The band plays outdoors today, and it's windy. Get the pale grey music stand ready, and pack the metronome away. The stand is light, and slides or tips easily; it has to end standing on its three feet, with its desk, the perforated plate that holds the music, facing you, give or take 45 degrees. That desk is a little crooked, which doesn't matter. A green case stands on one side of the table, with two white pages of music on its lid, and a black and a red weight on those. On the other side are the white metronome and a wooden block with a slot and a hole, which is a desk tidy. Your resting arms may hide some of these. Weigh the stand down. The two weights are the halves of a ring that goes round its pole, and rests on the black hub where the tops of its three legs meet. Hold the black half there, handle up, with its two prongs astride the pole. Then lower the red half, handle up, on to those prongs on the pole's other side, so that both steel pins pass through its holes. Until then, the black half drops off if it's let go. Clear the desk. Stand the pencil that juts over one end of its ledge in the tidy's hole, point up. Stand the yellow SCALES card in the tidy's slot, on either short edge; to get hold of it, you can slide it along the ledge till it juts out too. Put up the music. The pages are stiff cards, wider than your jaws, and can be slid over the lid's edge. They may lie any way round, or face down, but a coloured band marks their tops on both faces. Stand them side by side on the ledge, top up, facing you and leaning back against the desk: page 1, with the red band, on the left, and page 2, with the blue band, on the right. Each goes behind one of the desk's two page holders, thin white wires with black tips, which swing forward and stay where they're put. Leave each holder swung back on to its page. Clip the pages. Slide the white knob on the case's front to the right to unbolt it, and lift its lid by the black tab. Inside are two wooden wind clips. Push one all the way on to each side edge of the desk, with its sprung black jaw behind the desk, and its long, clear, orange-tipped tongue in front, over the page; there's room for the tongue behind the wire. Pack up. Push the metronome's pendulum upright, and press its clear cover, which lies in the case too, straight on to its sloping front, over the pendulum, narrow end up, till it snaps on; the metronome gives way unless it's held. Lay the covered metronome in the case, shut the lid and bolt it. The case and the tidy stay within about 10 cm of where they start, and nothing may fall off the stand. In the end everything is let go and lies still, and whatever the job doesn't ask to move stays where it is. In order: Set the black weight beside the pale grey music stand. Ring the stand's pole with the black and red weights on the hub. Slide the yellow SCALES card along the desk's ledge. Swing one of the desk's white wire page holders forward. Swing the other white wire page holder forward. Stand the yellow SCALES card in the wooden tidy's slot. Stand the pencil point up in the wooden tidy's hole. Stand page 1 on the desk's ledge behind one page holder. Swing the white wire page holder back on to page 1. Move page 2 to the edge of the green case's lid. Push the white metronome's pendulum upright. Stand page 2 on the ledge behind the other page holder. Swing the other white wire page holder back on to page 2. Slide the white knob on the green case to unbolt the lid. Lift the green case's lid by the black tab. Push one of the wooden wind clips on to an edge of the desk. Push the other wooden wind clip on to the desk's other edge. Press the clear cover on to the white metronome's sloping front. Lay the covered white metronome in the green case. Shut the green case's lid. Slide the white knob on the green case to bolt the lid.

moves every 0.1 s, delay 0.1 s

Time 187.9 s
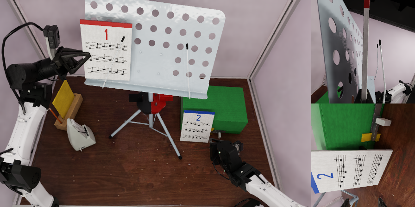C558 R566751352478553582509584447034 L456632374595470513504471404004

R483458521545477518500 L513509493501506499496
R486453530544475517500 L508510494500504500496
R491449536541476514500 L504509498
R493451538539476512500 L503508498497502500496
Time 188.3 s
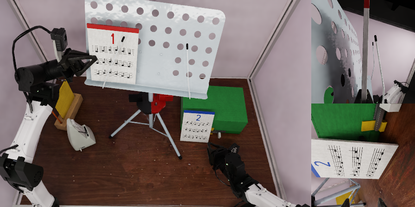C558 R564755354462538584507592461034 L459633373595469509500473404004

R495447534537479510500 L502505497497502500514
R495443528536481508500 L503505498497502501510
R493438520534486507500 L502504497497501501508
R492438515531490505500 L503505499496501501500
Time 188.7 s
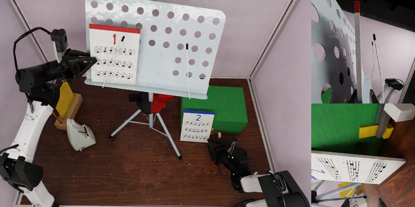C558 R565758361446528580505595471034 L459634372594468508500475403014

R494442514528495504500 L497504499496501501500
R498451514524498502500 L490503500496501501500
R501457515521500502500 L480502500496501501500
R502460515519501502500 L473500500497502501500
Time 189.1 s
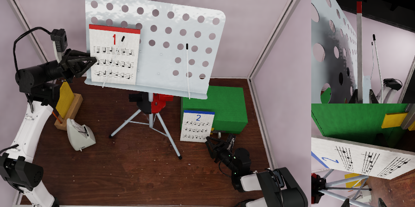C558 R563754360441520579504598478034 L458633372594468508499474403014

R503461515518501502500 L467501500497502502500
R503462515518502501500 L467502500497503503500
R503462515518502501500 L477500494496501503486
R504462515518502501500 L486498488497498503486
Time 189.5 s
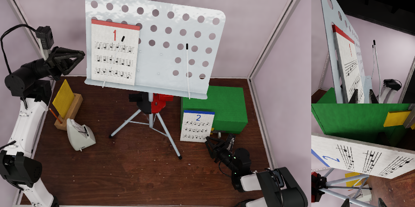C558 R562753360441520578504598479034 L446632374594467510501473404005

R504462515518502502500 L505496478497491503494
R504462515518502502500 L518493470497485502500
R504462515518502502500 L528488464498478502500
R504462515518502502500 L534487465499475501500
